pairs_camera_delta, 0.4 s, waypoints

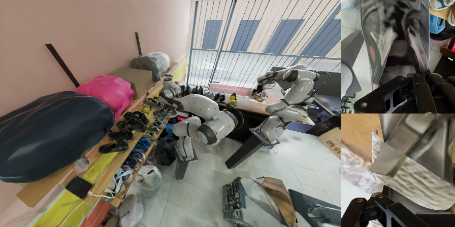R 1281 -285 1473, -2 73 69, -98 13 -16, 82. L -7 -51 997, 4 61 79, 9 -79 60, 6. Camera 968, 0 -73 -69

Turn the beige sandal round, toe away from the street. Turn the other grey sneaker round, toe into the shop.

R: position x=+4 y=+3 z=-9 rotation rx=+0.0 ry=-36.1 rz=-34.9 grip=-40 | L: position x=-50 y=-42 z=+16 rotation rx=-5.1 ry=-34.8 rz=-37.3 grip=-6
